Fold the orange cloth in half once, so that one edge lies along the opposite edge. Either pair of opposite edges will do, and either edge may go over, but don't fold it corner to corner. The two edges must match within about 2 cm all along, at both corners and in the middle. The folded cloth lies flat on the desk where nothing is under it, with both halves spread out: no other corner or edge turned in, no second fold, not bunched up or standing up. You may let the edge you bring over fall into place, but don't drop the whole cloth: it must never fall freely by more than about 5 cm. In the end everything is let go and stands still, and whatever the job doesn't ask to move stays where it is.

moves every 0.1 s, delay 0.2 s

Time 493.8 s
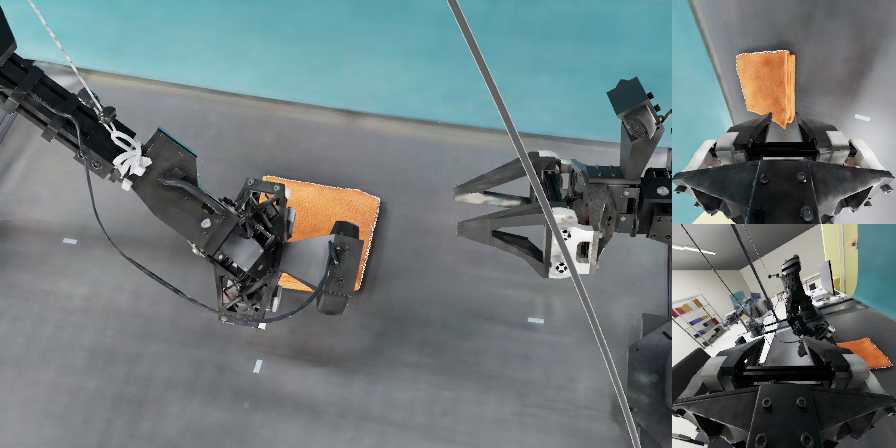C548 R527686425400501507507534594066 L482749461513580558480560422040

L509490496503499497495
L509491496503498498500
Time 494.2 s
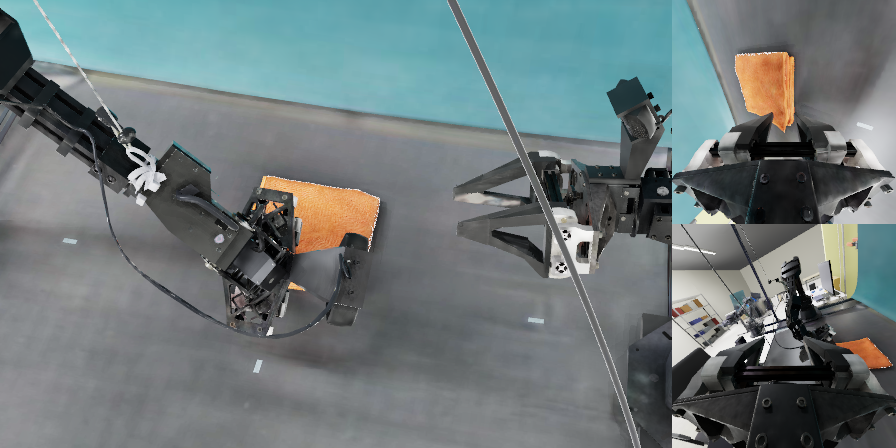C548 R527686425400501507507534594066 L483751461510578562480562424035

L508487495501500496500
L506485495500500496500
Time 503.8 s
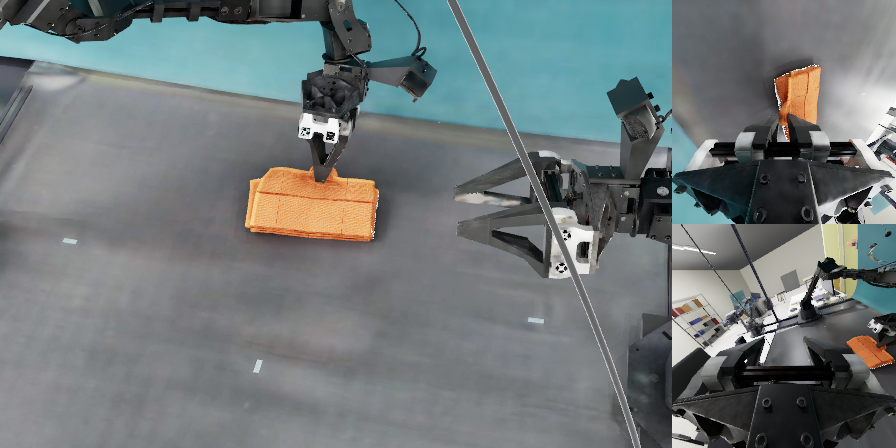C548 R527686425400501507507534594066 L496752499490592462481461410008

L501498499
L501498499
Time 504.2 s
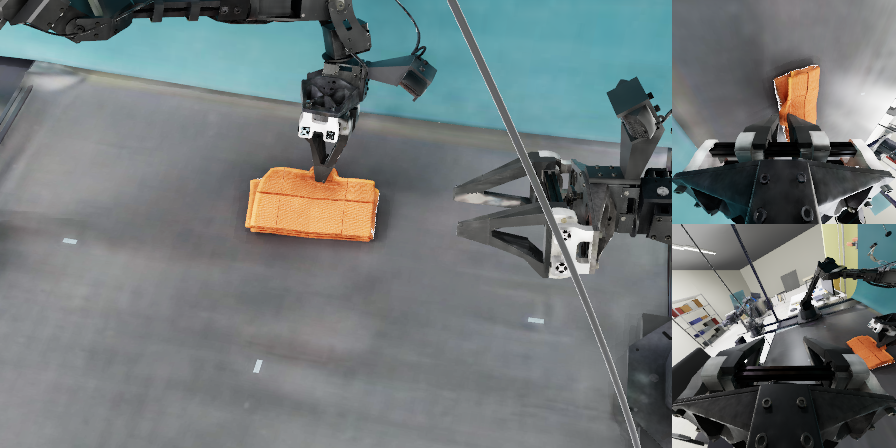C548 R527686425400501507507534594066 L496752499491592462480461410008

hold
hold
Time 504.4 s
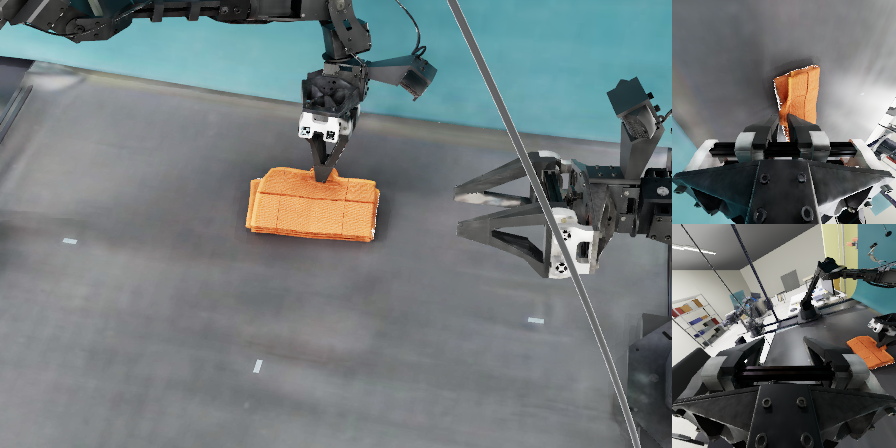C548 R527686425400501507507534594066 L496752499491592462480461410008

L501502501
L501505501
L500505502500500500514
L500504503500499501511
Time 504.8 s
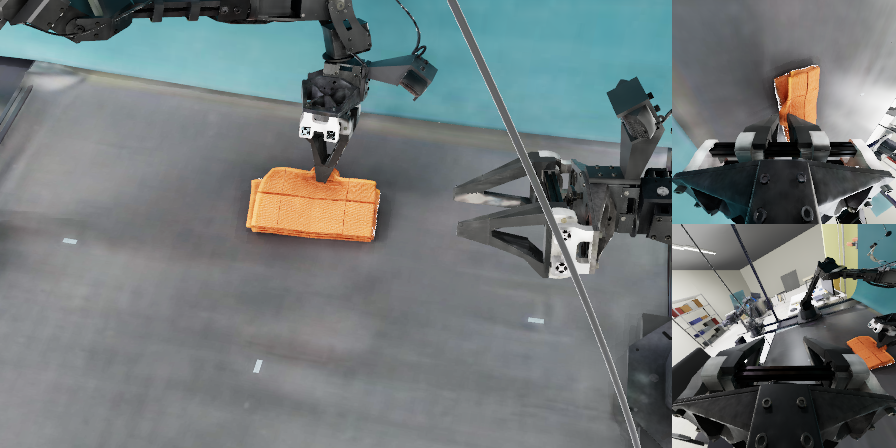C548 R527686425400501507507534594066 L496752499492592462480461410008

L500502506503499501516
L501498509506499500508
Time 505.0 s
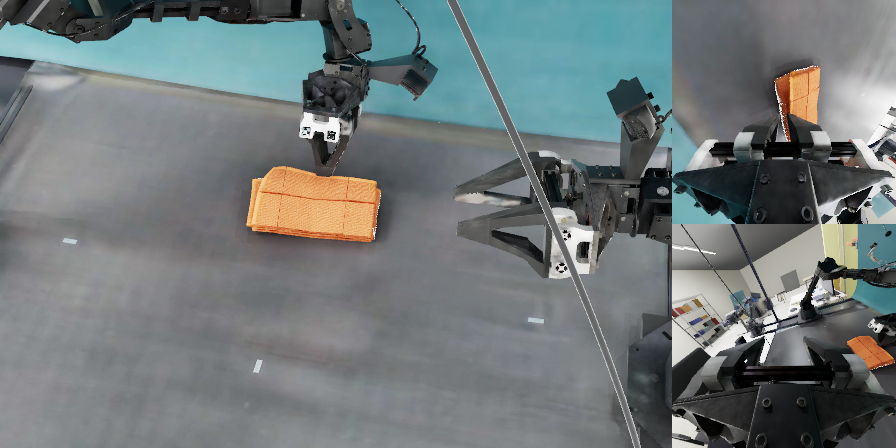C548 R527686425400501507507534594066 L496752499492592462480461410018

L501489509510500499513
L502479507513500497509
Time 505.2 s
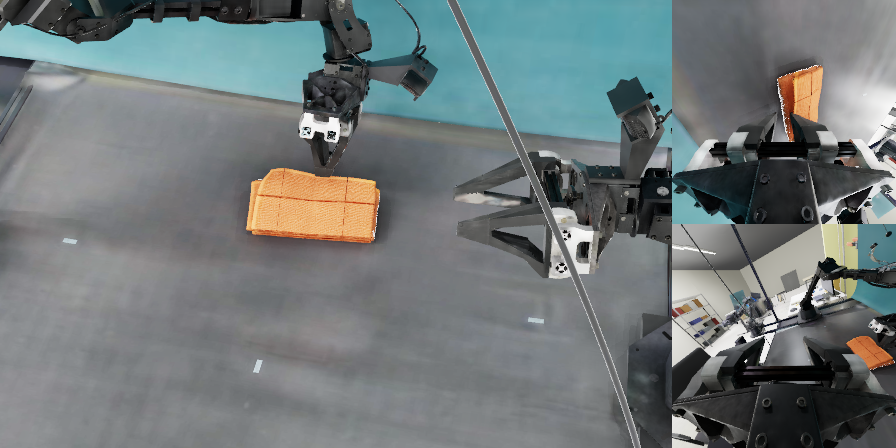C548 R527686425400501507507534594066 L496753501492593464480463409025

L501461501515500496517
L500449493515500496513
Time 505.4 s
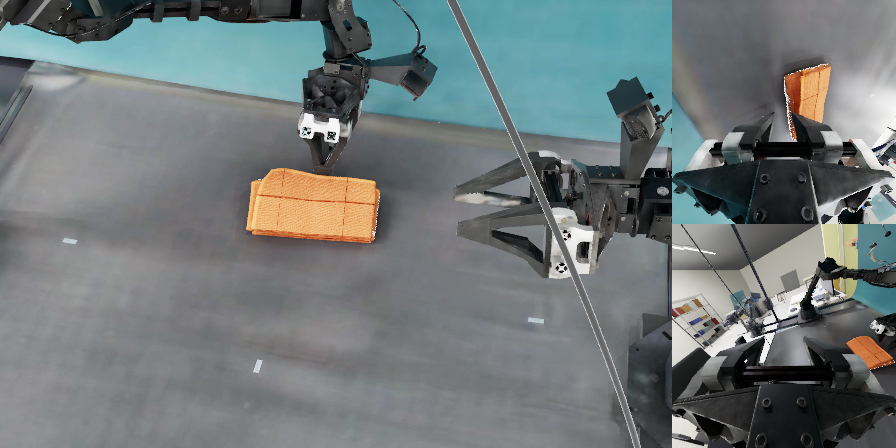C548 R527686425400501507507534594066 L496752503492595470481469407034

L499445486516501496519
L497446483516501496513
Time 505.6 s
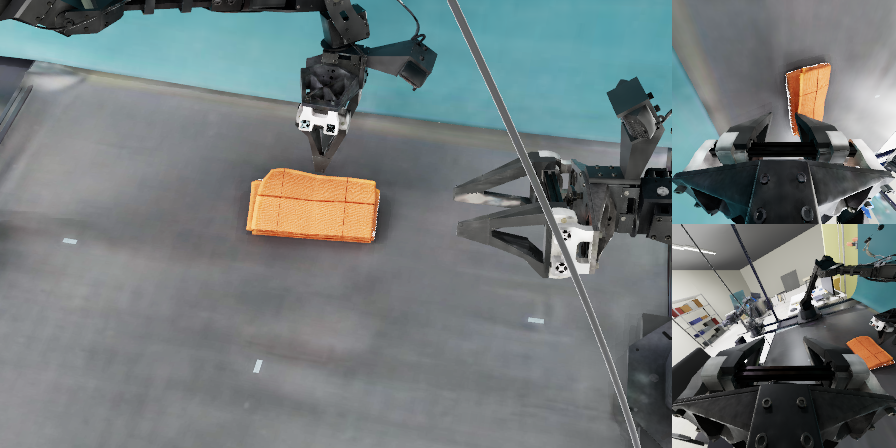C548 R527686425400501507507534594066 L496745503494598479480478404045

L497464487510501498507
L498481493505500498500
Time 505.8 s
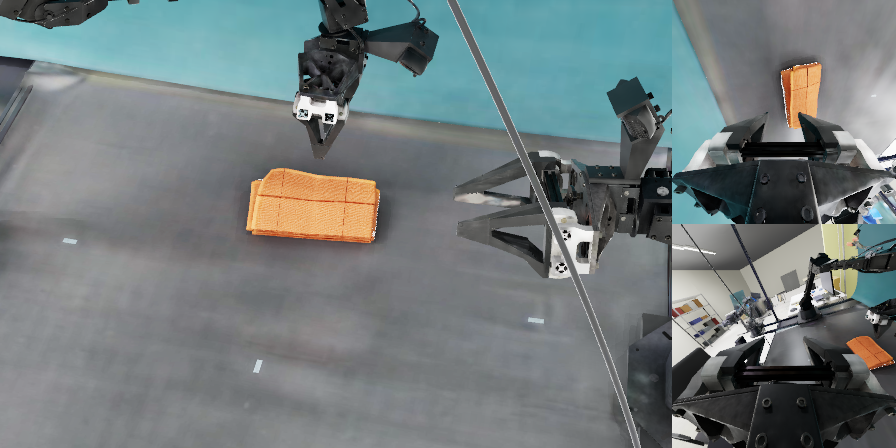C548 R527686425400501507507534594066 L496736501496599488479487403057

L497493498
L498494502
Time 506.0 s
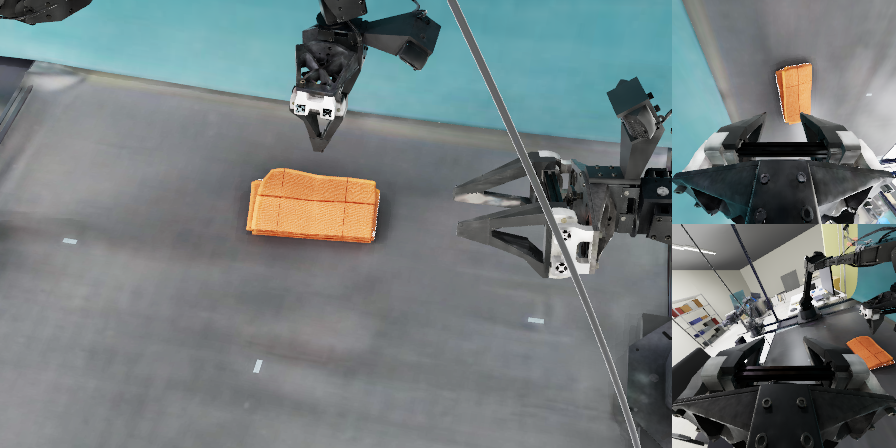C548 R527686425400501507507534594066 L497733498497599491477490403058

L498494501
L499493502
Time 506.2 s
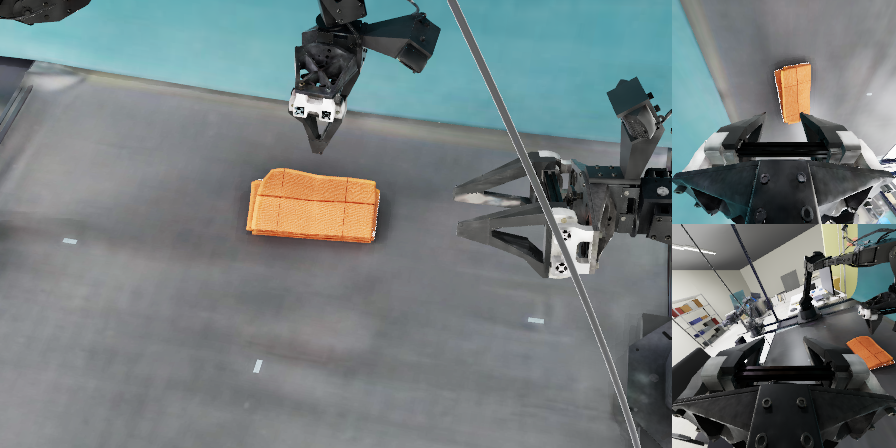C548 R527686425400501507507534594066 L496733498497600491478490403058

L499495502
L499498500
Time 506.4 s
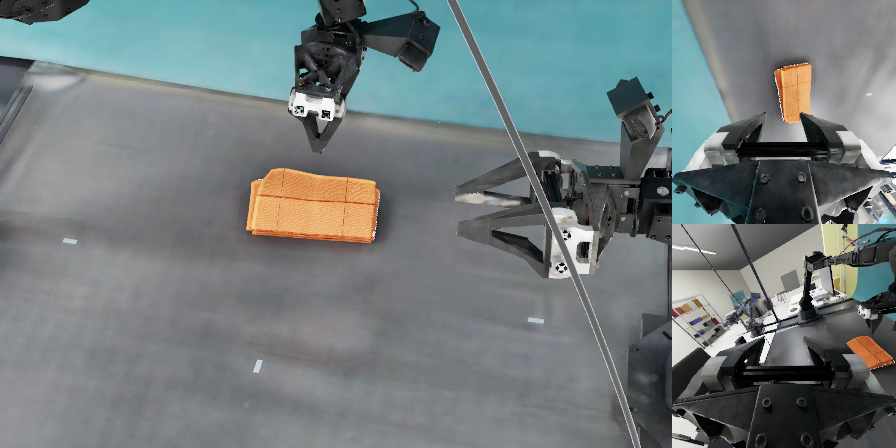C548 R527686425400501507507534594066 L496732498497600492478491403058

hold
hold
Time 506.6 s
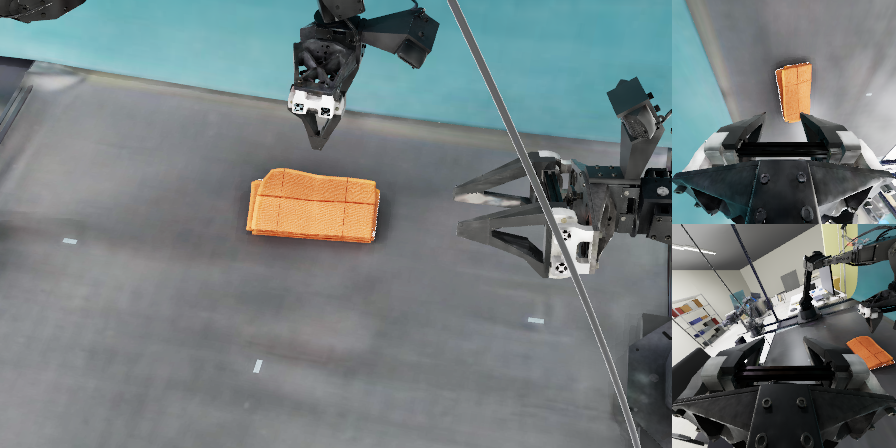C548 R527686425400501507507534594066 L496731498497600492479492403058

hold
hold
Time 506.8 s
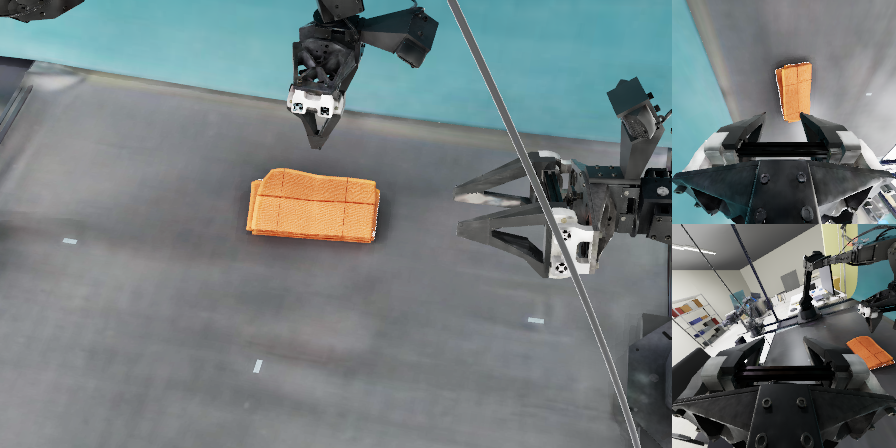C548 R527686425400501507507534594066 L496731498497600492479492403058

hold
hold
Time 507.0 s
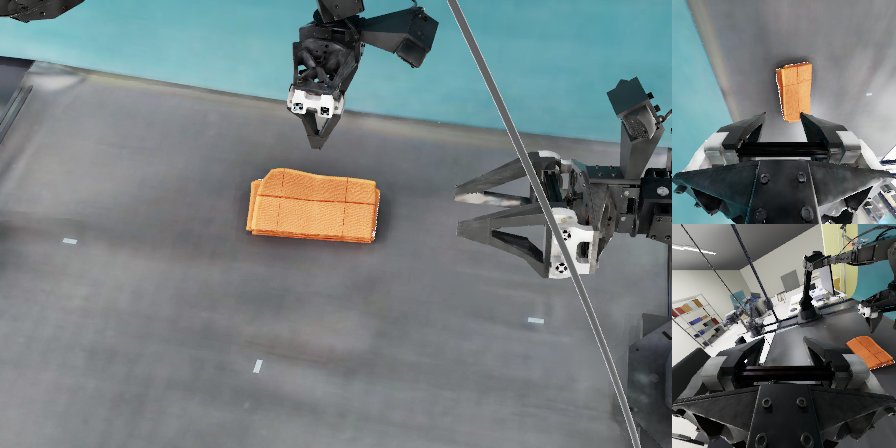C548 R527686425400501507507534594066 L496731498497600492479492403058

hold
hold
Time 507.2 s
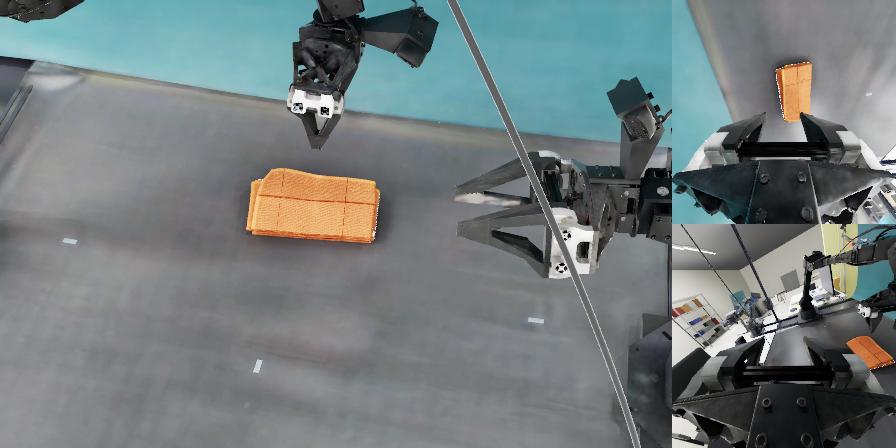C548 R527686425400501507507534594066 L496731498497600492479492403058

hold
hold
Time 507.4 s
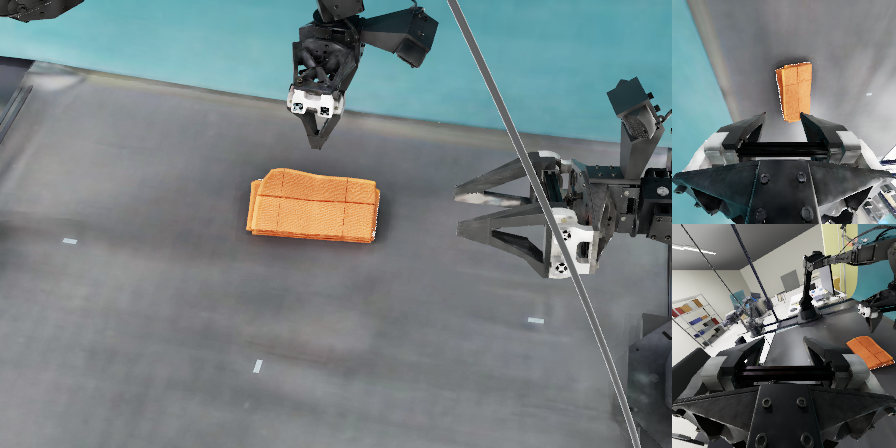C548 R527686425400501507507534594066 L496731498497600492479492403058

hold
hold
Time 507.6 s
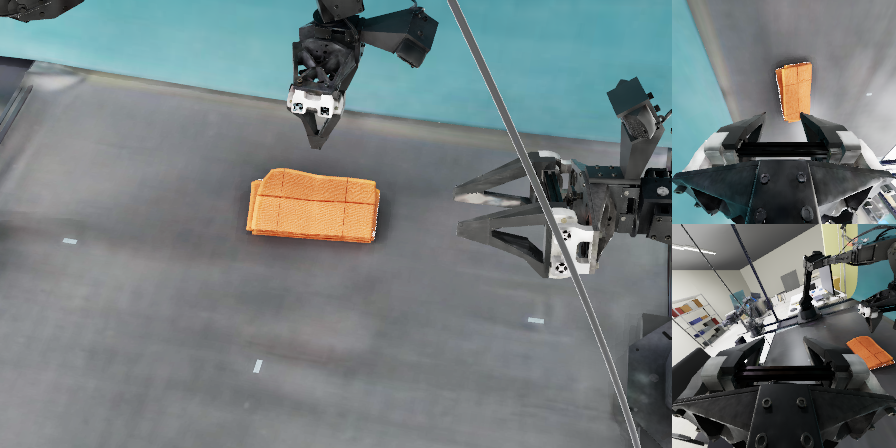C548 R527686425400501507507534594066 L496731498497600492479492403058

hold
hold
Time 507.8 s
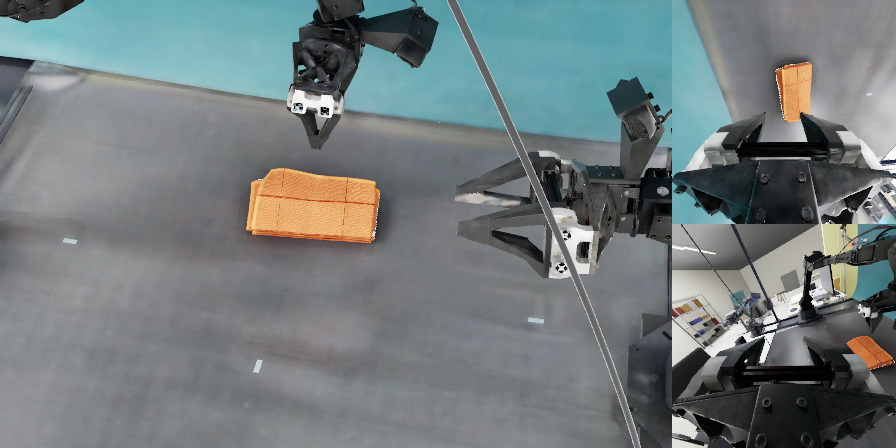C548 R527686425400501507507534594066 L496731498497600492479492403058

done
